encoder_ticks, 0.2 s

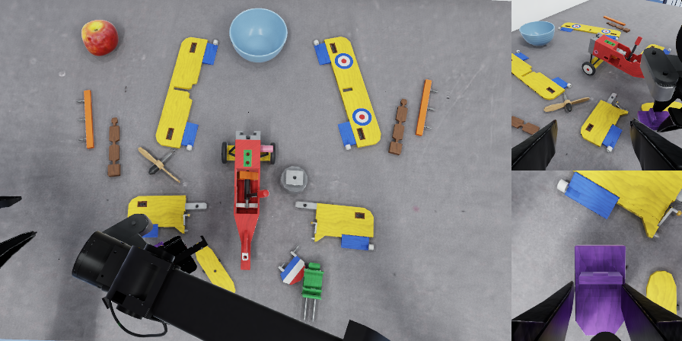R joints 69 132 114 -59 10 35, 216 150 58, 21 13 -97, 52 -85 0, 37. L joints 41 88 66 -89 66 113, 264 321 206, 47 -79 -39, -85 -52 2, 56. Camera 145 -8 766, 32 0 -95, 1 -100 0
2828,3550,3341,1372,2162,2449,37,2510,3050,2797,1038,2793,3336,56

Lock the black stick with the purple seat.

2791,3508,3366,1298,2092,2500,25,2426,3055,2850,1016,2711,3142,57
